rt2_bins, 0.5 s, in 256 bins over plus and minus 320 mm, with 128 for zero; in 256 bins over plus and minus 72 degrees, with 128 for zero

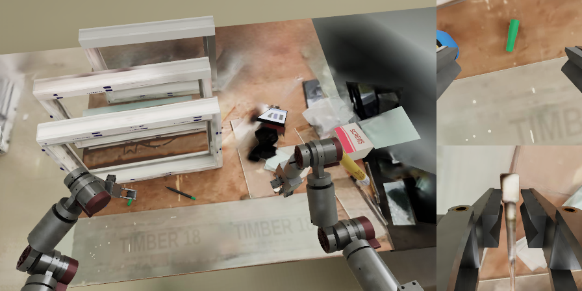R 497 -281 106, 15 0 -99, 95 28 14, 16. L 530 287 117, 23 -4 -97, -21 -98 -1, 81. Camera 68 -41 1226, 49 -3 -87, -11 -99 -2

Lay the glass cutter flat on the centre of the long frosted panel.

0 124 135 137 129 127 143 255 128 128 128 128 128 128 1
